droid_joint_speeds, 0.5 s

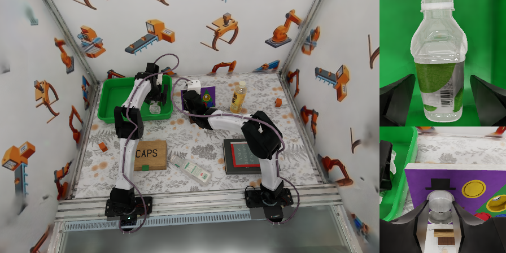R joints 43 115 78 15 34 15, 467 9 142, 94 12 -31, 12 -99 -2, 31. L joints -12 146 138 -59 -4 -1, 542 199 39, 38 -3 -93, -15 -99 -4, 81. Camera -193 27 950, 52 -1 -85, -5 -100 -2

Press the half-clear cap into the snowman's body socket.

[0.00, 0.04, 0.16, -0.22, 0.00, -0.02, 0.72, 0.00, 0.00, 0.00, 0.00, 0.00, 0.00, 0.15]
